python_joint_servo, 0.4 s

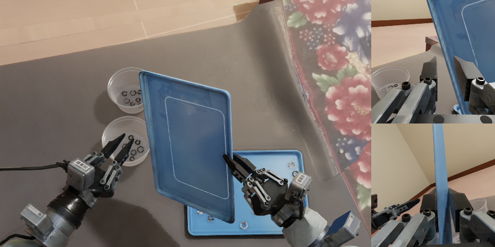R joints -95 66 18 114 41 14 -25, 384 -64 259, 81 57 15, 57 -70 -43, 14. L joints 79 -44 -16 -106 -42 -7 22, 467 123 227, 72 -69 -8, -68 -73 11, 20. Camera 102 71 1034, 42 -8 -90, -18 -98 0
right.servo_j([-1.662, 1.152, 0.314, 1.988, 0.712, 0.250, -0.428])
right.gripper.move(0.014)
left.servo_j([1.378, -0.772, -0.286, -1.855, -0.728, -0.129, 0.380])
left.gripper.move(0.020)

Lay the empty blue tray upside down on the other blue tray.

right.servo_j([-1.762, 1.105, 0.373, 2.110, 0.109, 0.352, -0.217])
right.gripper.move(0.000)
left.servo_j([0.958, -0.775, -0.103, -1.546, -0.656, -0.016, 0.747])
left.gripper.move(0.000)
